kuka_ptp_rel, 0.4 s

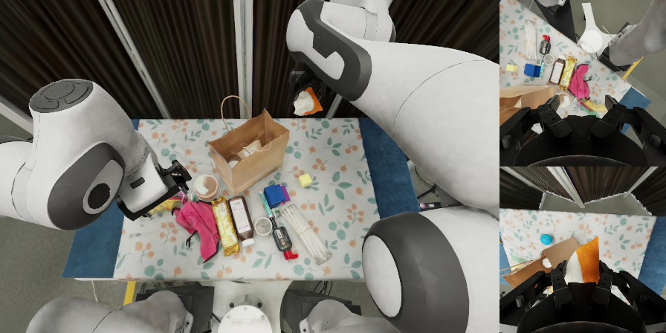R joints 6 11 0 -104 11 112 -50, 589 -145 299, -8 17 -98, 11 -98 -18, 57. L joints -15 -48 5 -154 -3 101 86, 269 182 335, -11 -8 -99, -62 78 1, 85. Camera 121 -23 901, 39 4 -92, 5 -100 -2

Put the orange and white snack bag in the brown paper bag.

R: PTP_REL {A1 1.56, A2 -2.19, A3 2.13, A4 -1.59, A5 0.52, A6 -0.64, A7 -1.39}
R: GRIP(57.0)
L: GRIP(85.0)
